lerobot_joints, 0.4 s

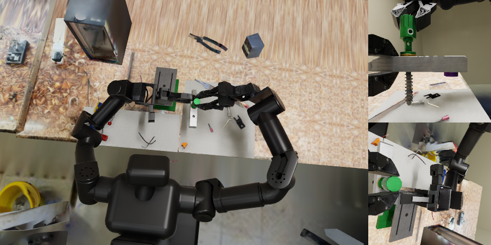R joints 21 -121 -27 -103 -81 -3 68, 417 -155 273, -5 81 -59, 98 14 10, 29. L joints -54 26 -44 -87 -25 -47 -31, 454 -129 199, 7 -99 -13, 6 14 -99, 26. Camera -20 -146 1445, 28 3 -96, 13 -99 0
{"right_j1.pos": 21.5, "right_j2.pos": -120.8, "right_j3.pos": -26.8, "right_j4.pos": -102.9, "right_j5.pos": -80.7, "right_j6.pos": -3.4, "right_j7.pos": 68.3, "right_grip.pos": 28, "left_j1.pos": -54.1, "left_j2.pos": 26.0, "left_j3.pos": -44.0, "left_j4.pos": -87.3, "left_j5.pos": -25.5, "left_j6.pos": -46.6, "left_j7.pos": -30.9, "left_grip.pos": 25}

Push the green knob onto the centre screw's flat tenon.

{"right_j1.pos": 22.2, "right_j2.pos": -120.7, "right_j3.pos": -26.6, "right_j4.pos": -103.2, "right_j5.pos": -80.3, "right_j6.pos": -3.9, "right_j7.pos": 67.6, "right_grip.pos": 0, "left_j1.pos": -54.1, "left_j2.pos": 26.0, "left_j3.pos": -44.0, "left_j4.pos": -87.3, "left_j5.pos": -25.5, "left_j6.pos": -46.6, "left_j7.pos": -30.9, "left_grip.pos": 0}
